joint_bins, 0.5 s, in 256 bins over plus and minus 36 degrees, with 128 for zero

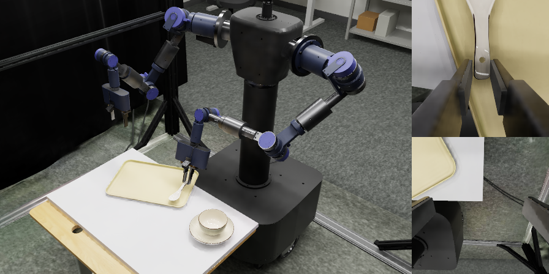R joints 119 -69 -67 -104 14 138 -5, 423 -474 199, 2 1 -100, 0 -100 -1, 90. L joints 39 105 -5 -64 -28 90 -104, 400 -53 46, 37 6 -93, 16 -99 0, 18. Camera 1499 1040 1343, -62 -55 -56, -67 75 0

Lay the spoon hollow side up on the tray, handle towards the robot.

128 128 128 128 128 128 128 254 123 126 137 127 119 124 122 0
